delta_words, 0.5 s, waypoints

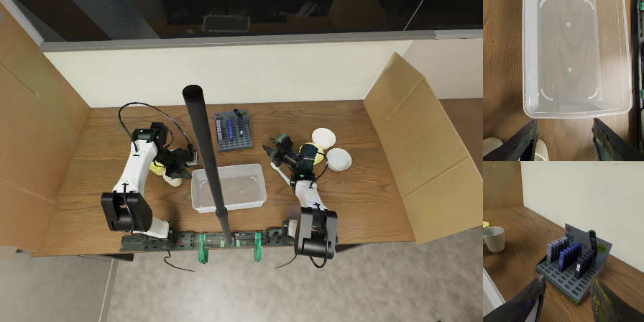R 107 773 504, -73 10 67, 66 -11 74, 39. L -210 810 395, 52 86 -4, 9 -10 -99, 48. Camera 1007, 0 88 48, 100 0 0

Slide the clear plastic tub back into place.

R right 0 open 1 L left 41 down 17 near 66 tipaway 8 ccw 14 tipright 10 open 7
